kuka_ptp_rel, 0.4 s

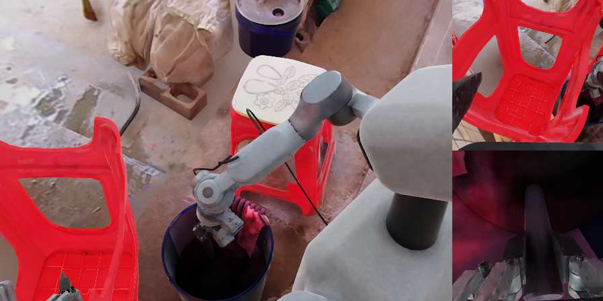R joints 3 80 -81 74 -35 13 -56, 430 42 303, 11 5 -99, -5 100 5, 25. L joints 35 81 29 -105 -118 5 73, 289 451 1014, 75 -32 -59, -38 -93 2, 101. Camera -40 404 1634, 41 -38 -83, -69 -73 0

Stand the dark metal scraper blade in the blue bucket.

R: PTP_REL {A1 -0.93, A2 0.49, A3 0.09, A4 -1.60, A5 -0.83, A6 0.48, A7 0.67}
R: GRIP(0.0)
